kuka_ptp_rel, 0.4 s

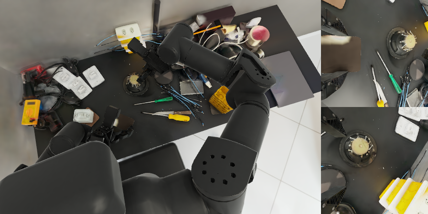R joints -55 -50 59 -99 -79 69 -13, 493 -196 110, 30 23 -93, 61 -79 0, 108. L joints -19 29 -51 -125 94 69 71, 276 -13 84, 35 -30 -89, -64 -77 1, 85. Camera 105 -143 887, 24 -8 -97, -31 -95 0

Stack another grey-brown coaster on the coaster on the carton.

L: PTP_REL {A1 -0.83, A2 0.67, A3 -0.94, A4 -0.26, A5 0.23, A6 -0.79, A7 -0.28}
L: GRIP(74.5)
